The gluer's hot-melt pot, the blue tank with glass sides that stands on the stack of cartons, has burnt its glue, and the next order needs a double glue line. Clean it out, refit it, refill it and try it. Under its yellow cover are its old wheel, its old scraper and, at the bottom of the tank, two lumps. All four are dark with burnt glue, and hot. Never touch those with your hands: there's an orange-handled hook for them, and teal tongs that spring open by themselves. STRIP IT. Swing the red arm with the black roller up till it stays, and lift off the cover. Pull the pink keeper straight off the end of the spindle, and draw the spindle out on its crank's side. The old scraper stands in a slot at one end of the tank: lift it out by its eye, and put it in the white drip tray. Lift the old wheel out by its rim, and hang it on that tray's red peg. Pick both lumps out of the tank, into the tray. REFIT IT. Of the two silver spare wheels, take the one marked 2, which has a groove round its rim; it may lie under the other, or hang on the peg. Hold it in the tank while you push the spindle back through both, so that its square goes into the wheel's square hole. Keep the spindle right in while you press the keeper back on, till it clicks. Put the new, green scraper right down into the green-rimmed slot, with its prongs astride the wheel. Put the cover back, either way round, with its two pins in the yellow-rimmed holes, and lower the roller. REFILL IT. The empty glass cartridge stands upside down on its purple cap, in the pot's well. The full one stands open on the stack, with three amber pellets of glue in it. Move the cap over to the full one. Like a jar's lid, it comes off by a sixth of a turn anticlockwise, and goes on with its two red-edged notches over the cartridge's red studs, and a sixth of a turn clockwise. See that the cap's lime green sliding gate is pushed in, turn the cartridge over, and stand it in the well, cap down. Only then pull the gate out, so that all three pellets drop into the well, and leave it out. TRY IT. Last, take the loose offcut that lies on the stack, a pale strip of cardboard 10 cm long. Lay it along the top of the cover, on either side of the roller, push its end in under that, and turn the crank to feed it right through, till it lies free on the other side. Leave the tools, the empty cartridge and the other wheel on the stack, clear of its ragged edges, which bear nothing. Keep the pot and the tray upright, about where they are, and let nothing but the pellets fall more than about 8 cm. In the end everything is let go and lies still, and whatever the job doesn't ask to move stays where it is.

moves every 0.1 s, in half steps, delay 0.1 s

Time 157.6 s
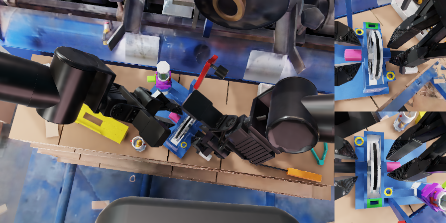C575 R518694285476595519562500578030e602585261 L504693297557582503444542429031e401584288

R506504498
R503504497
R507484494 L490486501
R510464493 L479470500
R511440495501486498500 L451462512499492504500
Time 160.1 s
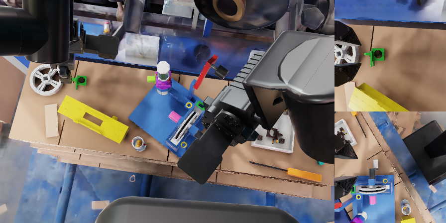C575 R524651279500600500423500564030e593542255 L426697330476597500500499400031e402577288

hold
hold
L496514501502498499489
L492530502502498499489
L489548497498498499491
L489558497
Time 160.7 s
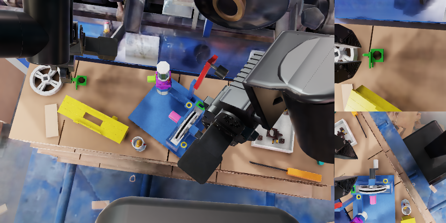C575 R524651279500600500423500564030e593542255 L424703331477597500501500400022e403580289

L493548496
L500536494
L506518498
L504506499
hold
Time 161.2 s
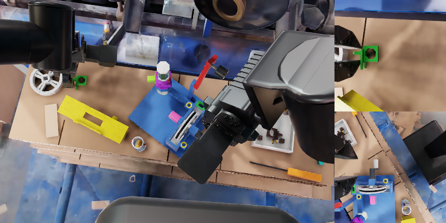C575 R524651279500600500423500564030e593542255 L424709330476597499501499400021e404585289

hold
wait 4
L501500502502500499512
L501500502502500499512
L499500498500500500509
hold
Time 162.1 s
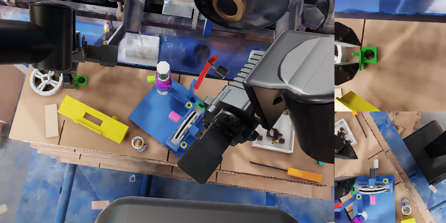C575 R524651279500600500423500564030e593541255 L424709331477597500500500400031e403584289

hold
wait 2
R503480495 L489484499
R508462491 L479470498
R510440491501484498500 L449462512500492508500
R512428490500470494500 L426462523498486515500
